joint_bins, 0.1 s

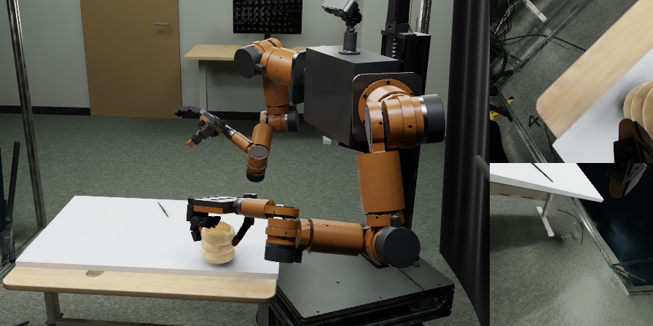R joints 85 -98 55 71 -105 -126 -43, 336 -546 161, 79 2 -61, -1 100 2, 150, tips -94 -46 167, -184 -207 115, -160 -231 111, -38 -91 42, -19 -109 35. L joints -85 -76 -106 103 -89 -53 -99, 444 216 79, -5 7 -100, 89 -45 -7, 78, tips -85 63 156, -139 163 138, -101 171 147, -37 91 42, -19 109 35. Camera 906 1673 879, -32 -88 -34, -94 35 0

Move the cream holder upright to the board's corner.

128 128 128 128 128 128 128 255 128 128 128 128 128 128 128 128 128 128 128 128 128 128 128 128 128 128 128 128 128 128 127 128 128 128 128 128 128 128 128 128 128 128 128 128 128 128
